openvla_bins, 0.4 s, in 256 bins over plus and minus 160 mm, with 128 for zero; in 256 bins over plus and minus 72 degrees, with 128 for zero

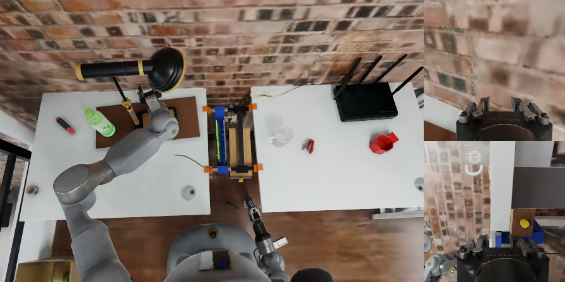R 155 242 1144, -32 -90 30, 0 31 95, 41. L -296 -252 1139, -41 -67 62, 90 -43 13, 41. Camera 1148, 0 -31 -95

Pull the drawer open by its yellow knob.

127 125 158 128 128 128 105 128 128 128 128 128 128 105
